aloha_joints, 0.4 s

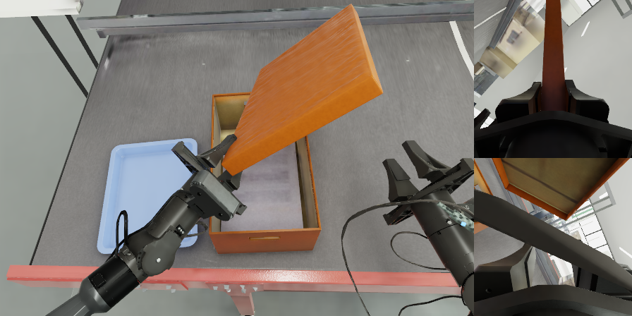R joints -11 45 -51 67 29 52, 288 -247 381, 97 25 -4, 15 -41 90, 39. L joints -45 68 -56 -33 -14 77, 315 26 375, 80 -60 5, 41 60 69, 29. Camera 0 -16 867, 51 7 -85, 2 -100 -7
[-0.785, 1.194, -0.978, -0.577, -0.238, 1.336, 0.35, -0.193, 0.788, -0.889, 1.161, 0.511, 0.902, 0.46]

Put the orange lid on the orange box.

[-0.698, 1.087, -0.711, -0.443, -0.250, 1.828, 0.00, -0.205, 0.799, -0.895, 1.140, 0.550, 0.936, 0.47]
